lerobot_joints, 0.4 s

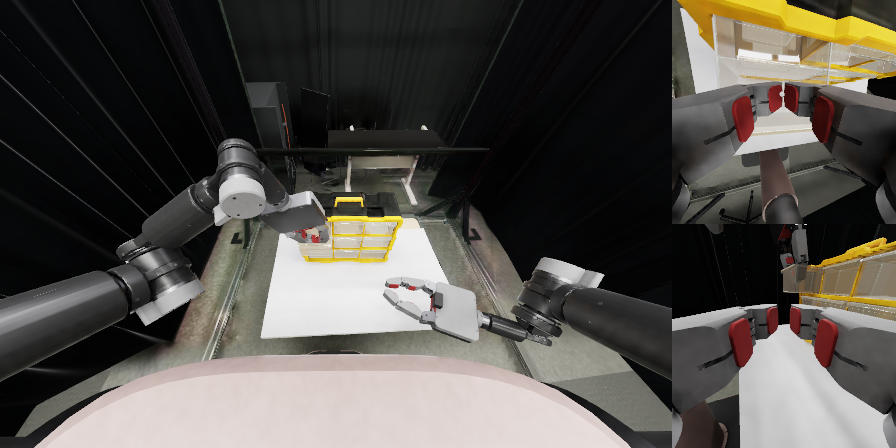R joints -48 81 27 43 -16 -125 30, 334 -174 191, 37 93 -4, 93 -37 0, 24. L joints -145 -108 148 -80 -33 100 -75, 480 52 255, 25 -26 -93, -1 -96 27, 10. Torso joints 153. Base. Camera 78 -1 807, 66 -1 -75, 0 -100 0
{"right_j1.pos": -48.5, "right_j2.pos": 80.9, "right_j3.pos": 27.1, "right_j4.pos": 43.1, "right_j5.pos": -15.5, "right_j6.pos": -125.1, "right_j7.pos": 30.3, "right_grip.pos": 22, "left_j1.pos": -144.7, "left_j2.pos": -108.2, "left_j3.pos": 147.9, "left_j4.pos": -80.2, "left_j5.pos": -32.8, "left_j6.pos": 99.8, "left_j7.pos": -75.4, "left_grip.pos": 10, "t1.pos": 152.6, "forward.pos": 0.0, "left.pos": 0.0, "turn_left.pos": 0.0}

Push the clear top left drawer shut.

{"right_j1.pos": -48.5, "right_j2.pos": 80.9, "right_j3.pos": 27.1, "right_j4.pos": 43.1, "right_j5.pos": -15.5, "right_j6.pos": -125.1, "right_j7.pos": 30.3, "right_grip.pos": 23, "left_j1.pos": -144.9, "left_j2.pos": -108.2, "left_j3.pos": 147.9, "left_j4.pos": -80.2, "left_j5.pos": -32.8, "left_j6.pos": 99.9, "left_j7.pos": -75.4, "left_grip.pos": 18, "t1.pos": 152.6, "forward.pos": 0.0, "left.pos": -0.1, "turn_left.pos": 0.0}
